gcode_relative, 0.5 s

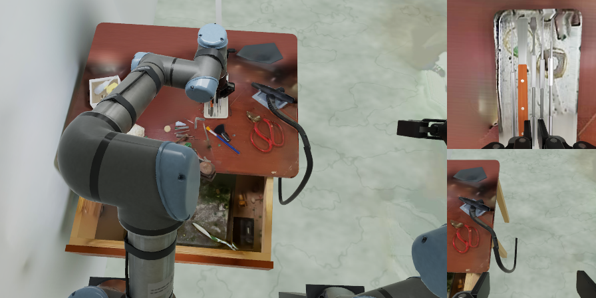R 368 -371 425, 49 0 -87, -1 -100 -1, 88. L 653 56 22, -1 0 -100, 2 -100 0, 11. Camera 74 8 1012, 37 1 -93, 3 -100 0

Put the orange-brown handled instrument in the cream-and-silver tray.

T2 G91 G1 X2.7 Y11.0 Z23.4 A0.0 B0.1 C-5.9 S10.2
